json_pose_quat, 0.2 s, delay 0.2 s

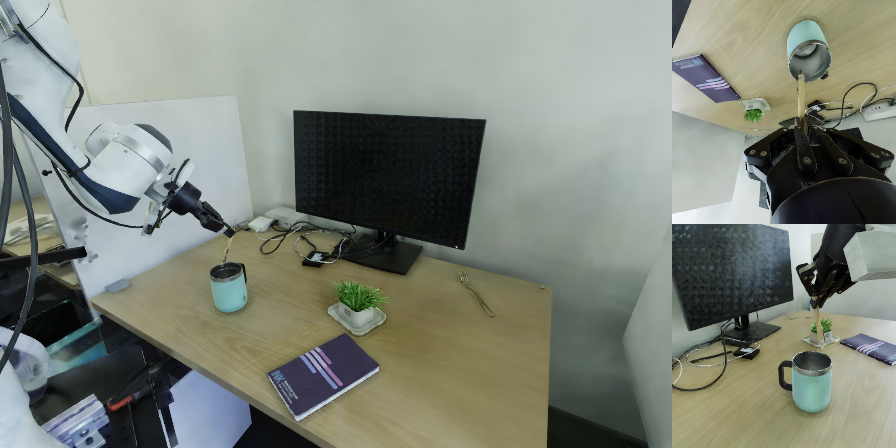R 441 301 235, 63 -13 -77, 21 98 1, 10. Camera 209 -501 600, 53 74 -41, 81 -59 -2
{"arm": {"position": [0.441, 0.301, 0.235], "rotation": [0.338, 0.103, 0.935, -0.030], "gripper": 0.010}}

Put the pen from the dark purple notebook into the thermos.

{"arm": {"position": [0.451, 0.320, 0.235], "rotation": [0.349, 0.096, 0.931, -0.035], "gripper": 0.000}}
